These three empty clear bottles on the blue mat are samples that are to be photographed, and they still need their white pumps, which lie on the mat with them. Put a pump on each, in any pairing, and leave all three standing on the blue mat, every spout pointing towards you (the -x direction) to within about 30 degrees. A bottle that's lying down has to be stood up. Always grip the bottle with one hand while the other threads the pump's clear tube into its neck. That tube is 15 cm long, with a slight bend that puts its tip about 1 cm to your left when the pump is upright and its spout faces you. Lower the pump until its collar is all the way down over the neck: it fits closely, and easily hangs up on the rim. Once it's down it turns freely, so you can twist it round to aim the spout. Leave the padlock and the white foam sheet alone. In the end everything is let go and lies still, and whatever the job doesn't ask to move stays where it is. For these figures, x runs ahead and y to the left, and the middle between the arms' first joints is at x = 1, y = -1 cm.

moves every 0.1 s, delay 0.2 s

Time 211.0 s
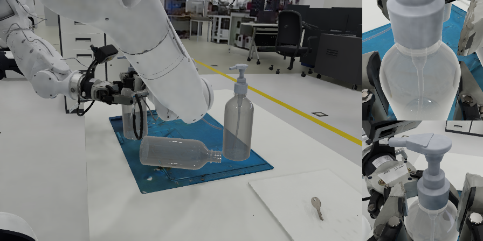C521 R470545451446499584584499554051e476487347 L475558450596510473473498404072e362507507

R519501470491510509540 L476497506500500500509
R516502472487514514538 L463498512499498503500
R516503476484517516518 L457498515497497505500
R514503477484517517508 L458497522491491510460
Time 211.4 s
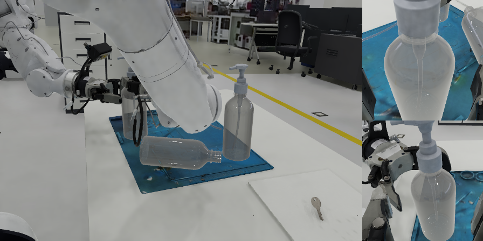C521 R478547439459506591590516540094e476483336 L467557452596510474474497403101e357503510

R515503479484518517500 L462498528486486514460
R515504479484518517500 L471498526483485516463
R514505479484518517500 L478500525482484517482
R514506480484518517500 L490500523482483516493
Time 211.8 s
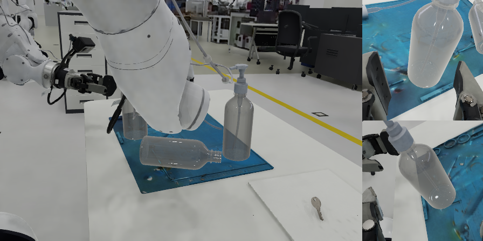C521 R485549429482521596589545507101e476475322 L453555461597523487493476403058e348495514

R514506481484518517500 L498502521482483516500
R514506482484518517500e492488479 L511503518482482515500e493506492
R514506482484518516500e491491481 L520504516482482514500e497517487
R514505484485519516500 L531505512481481513500
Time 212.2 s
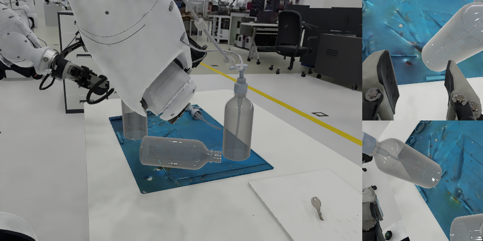C521 R491553420500543590571563470101e474468313 L452557470590544503526454415052e345492514

R514506486485519516500 L540506511482480512500
R513507485485519516500 L548503511482480511500
R514507485485519516500 L549504510481480511500
R514508485485519516500 L550504510481480511500
